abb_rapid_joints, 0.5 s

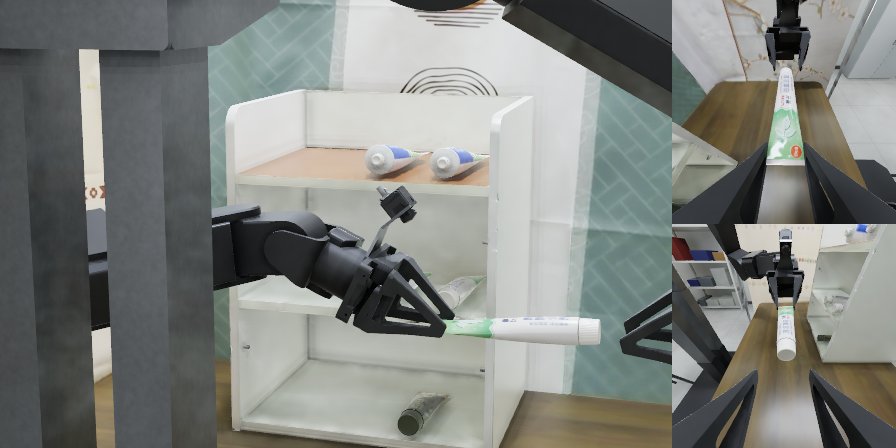R joints -28 56 47 -66 18 67 -68, 338 -322 207, -1 96 -29, 100 1 0, 57. L joints 21 -6 -39 80 21 -53 -30, 340 -127 204, 1 -91 -42, -100 -1 -1, 39. Camera -768 -379 532, 93 30 -20, 31 -95 0
T_ROB_R: MoveAbsJ [-28.5,56.2,46.8,-66.0,17.9,67.1,-68.1], vmax, fine, tool0;
T_ROB_R: g_MoveTo 56.9;
T_ROB_L: MoveAbsJ [20.9,-5.5,-38.7,80.1,21.0,-53.0,-30.2], vmax, fine, tool0;
T_ROB_L: g_MoveTo 38.8;

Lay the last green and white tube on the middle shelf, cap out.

T_ROB_R: MoveAbsJ [-27.1,54.1,43.2,-69.2,10.4,69.4,-56.2], vmax, fine, tool0;
T_ROB_R: g_MoveTo 57.9;
T_ROB_L: g_MoveTo 0.0;
